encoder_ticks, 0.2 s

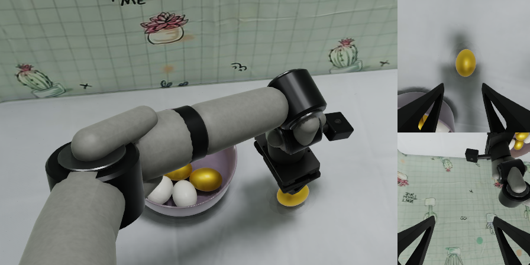R joints 50 71 127 -142 6 -67 -67, 279 -248 400, 80 3 -60, -1 100 3, 89. L joints -62 -7 -78 -72 48 69 -18, 381 -143 91, -3 -14 -99, -98 -21 6, 58. Camera 23 81 848, 53 -10 -84, -19 -98 0
2622,2851,3494,433,2117,1285,1287,89,1348,1966,1166,1225,2597,2829,1844,58

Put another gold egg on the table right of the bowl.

2622,2851,3494,433,2117,1285,1287,89,1222,2083,1109,1196,2536,2716,1630,59
